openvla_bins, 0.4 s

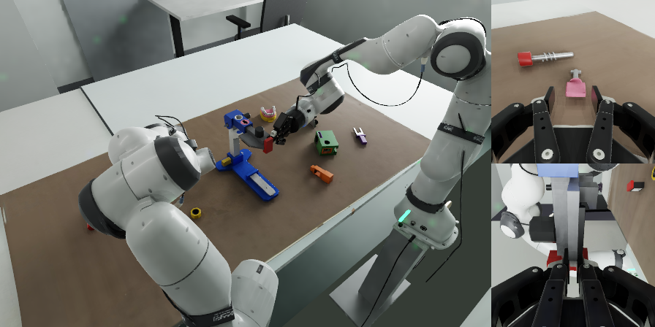R 80 -78 994, -64 53 -56, -1 72 69, 10. L -421 113 1070, -90 39 19, -15 -69 70, 52. Camera 868, 0 -71 -70

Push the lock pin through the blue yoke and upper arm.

128 129 128 129 128 127 0 118 132 130 128 128 128 152
